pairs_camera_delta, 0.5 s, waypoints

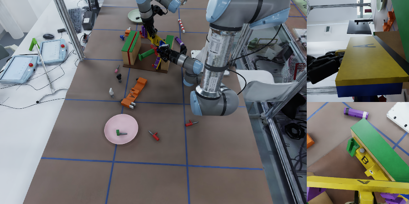R -8 -457 1306, 21 43 88, 61 65 -46, 21. L 26 -354 1265, -82 -47 33, -2 59 80, 26. Camera 1026, 0 -58 -82

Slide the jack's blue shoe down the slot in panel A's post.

R: position x=+0 y=+0 z=+0 rotation rx=+0.0 ry=-0.1 rz=+0.0 grip=-21 | L: position x=+0 y=+4 z=+7 rotation rx=-0.1 ry=+0.0 rz=+0.0 grip=-26
